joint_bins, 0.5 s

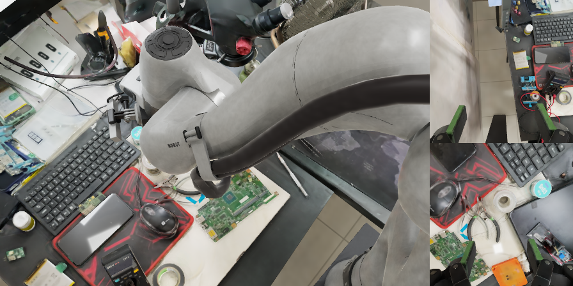R joints 24 1 -16 -141 5 148 -50, 496 -230 142, 9 5 -99, 83 -55 5, 74. L joints -4 -62 -9 -160 -2 126 -7, 347 236 387, 47 3 -88, 0 -100 -3, 91. Camera 136 -3 958, 31 -32 -89, -72 -70 0

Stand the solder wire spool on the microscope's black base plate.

129 160 135 151 133 124 105 196 128 128 128 128 128 128 128 255
